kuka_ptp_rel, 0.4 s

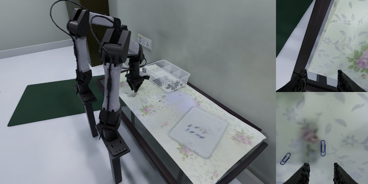R joints 41 108 75 -57 -1 33, 253 23 51, -1 0 -100, 14 -99 0, 28. L joints 20 94 76 -71 0 -1, 273 299 126, 0 0 -100, 34 -94 0, 36. Camera -153 -679 631, 42 69 -59, 85 -52 0

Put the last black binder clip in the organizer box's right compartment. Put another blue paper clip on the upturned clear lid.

R: PTP_REL {A1 -0.13, A2 2.70, A3 -3.59, A4 7.20, A5 -0.12, A6 -0.47}
R: GRIP(29.0)
L: GRIP(35.5)
